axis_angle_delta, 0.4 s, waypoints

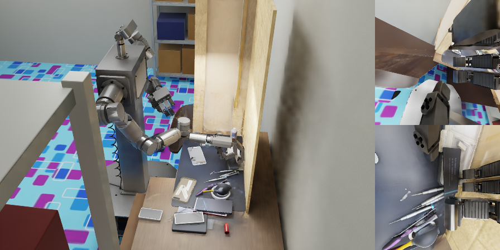R 568 -112 47, 14 -13 -98, -85 49 -19, 71, tips -60 -52 145, -79 -133 144, -55 -152 142, -6 -90 64. L 181 204 111, 22 -2 -98, 71 -68 17, 21, tips -57 92 118, -57 116 114, -34 141 123, -11 105 31. Camera 494 -1623 1291, -8 82 -56, 99 10 0

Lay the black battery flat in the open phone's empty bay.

right position: 0.0 0.0 -1.5; rotation: 0.82 -0.57 0.05 0.1; gripper: 7.2; index: 0.0 0.0 0.0; middle: 0.0 0.0 0.0; ring: 0.0 0.0 -0.1
left position: 0.0 0.0 0.0; gripper: 2.2; thumb: 0.0 0.0 0.0; index: 0.0 -0.1 0.0; middle: 0.0 0.0 0.0
